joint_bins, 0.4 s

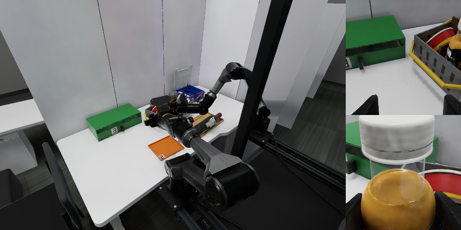R joints 48 124 -54 12 -56 -6, 392 53 130, 79 59 -16, 60 -80 0, 52. L joints -16 28 -16 -9 16 9, 217 239 244, 87 -27 -41, -29 -96 1, 49. Camera -306 599 662, 64 -55 -54, -65 -76 0

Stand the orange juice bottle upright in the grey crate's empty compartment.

128 128 127 128 124 128 165 128 128 128 128 128 128 129
